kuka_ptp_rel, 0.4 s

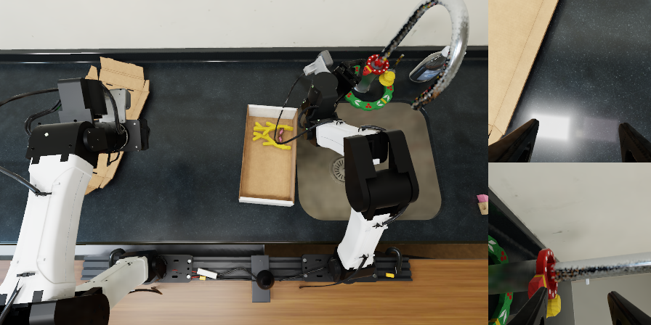R joints 10 122 65 52 55 -77, 528 -303 150, 69 -72 -6, -6 -13 99, 43. L joints 5 79 72 -58 2 4, 326 272 192, 42 0 -91, 0 -100 0, 61. Camera 90 1 780, 26 1 -96, 0 -100 -1

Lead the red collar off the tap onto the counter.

R: PTP_REL {A1 -2.08, A2 6.09, A3 2.17, A4 10.15, A5 -2.06, A6 -5.54}
R: GRIP(41.9)
L: GRIP(60.6)
